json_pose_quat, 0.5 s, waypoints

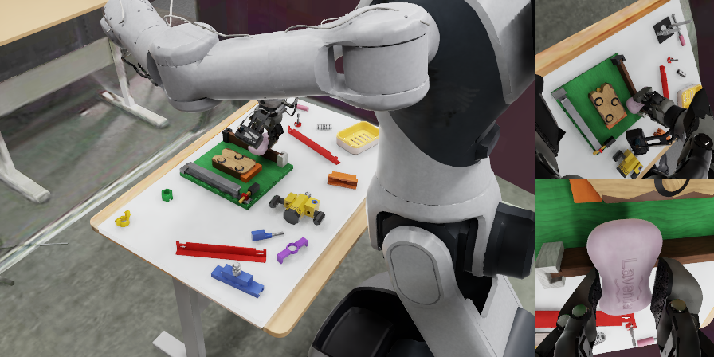R 433 -95 65, 16 0 -99, 99 -2 16, 45. L 613 41 313, 27 -64 -72, -42 -75 51, 108. Camera -219 846 883, 43 -64 -64, -83 -56 0
{"right": {"position": [0.433, -0.095, 0.065], "rotation": [0.058, 0.712, 0.697, 0.057], "gripper": 0.045}, "left": {"position": [0.613, 0.041, 0.313], "rotation": [0.315, 0.913, -0.162, 0.202], "gripper": 0.108}}

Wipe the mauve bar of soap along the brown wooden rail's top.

{"right": {"position": [0.467, -0.102, 0.065], "rotation": [0.062, 0.714, 0.695, 0.055], "gripper": 0.000}, "left": {"position": [0.612, 0.041, 0.313], "rotation": [0.315, 0.913, -0.162, 0.203], "gripper": 0.109}}
